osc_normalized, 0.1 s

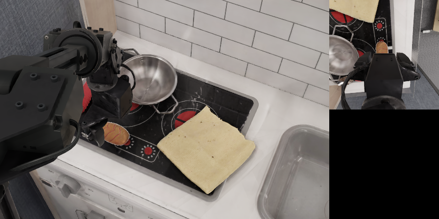R 265 104 46, -3 0 -100, -100 6 3, 56. Camera -4 -128 598, 49 26 -83, 46 -89 0

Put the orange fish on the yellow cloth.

[0.000, 0.000, 0.000, 0.000, 0.000, 0.000, -1.00]
